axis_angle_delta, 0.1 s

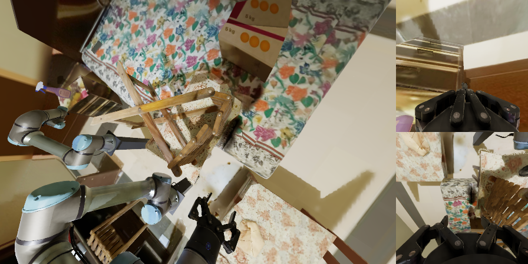R 372 -584 1004, 47 2 -88, 2 100 3, 87. L -178 1229 462, 14 53 -84, -97 25 0, 0. Camera 555 -513 1458, -6 28 -96, 54 -80 -27

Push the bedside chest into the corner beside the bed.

right gripper: 8.7
left position: 0.0 0.9 0.1; rotation: 0.63 0.06 -0.77 1.3
